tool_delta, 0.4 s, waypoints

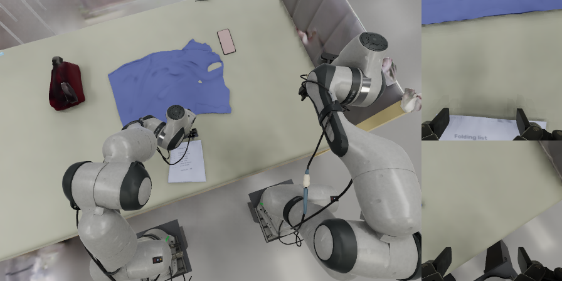R 397 849 391, 0 100 0, 96 0 -28, 88. L -140 1210 343, -2 100 -3, 98 2 18, 89. Camera 1226, 0 96 27, 100 0 0

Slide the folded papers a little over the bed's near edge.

R500500500500500500499 L509503521499500503500
